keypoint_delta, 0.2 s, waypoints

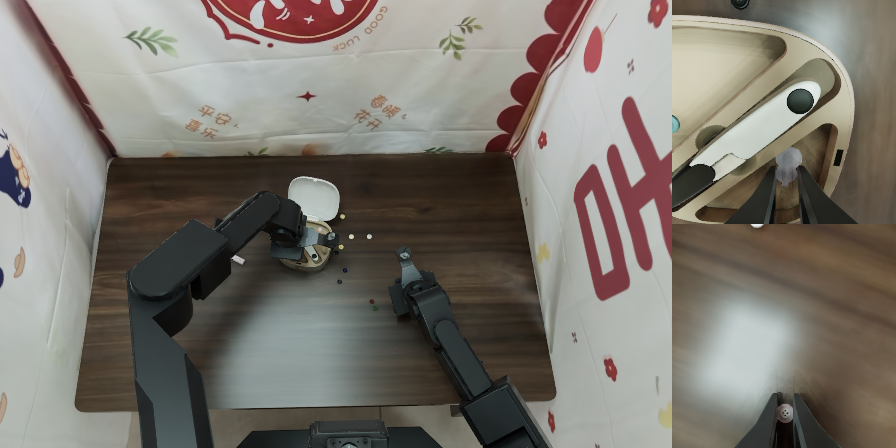R 160 1240 403, -20 82 53, 93 0 36, 9. L -85 1208 466, 3 100 0, -13 0 -99, 13. Camera 1254, 1 91 40, 100 -1 0

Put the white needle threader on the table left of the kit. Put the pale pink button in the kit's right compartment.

R499492500505503498495503494 L499486503501501504499501493
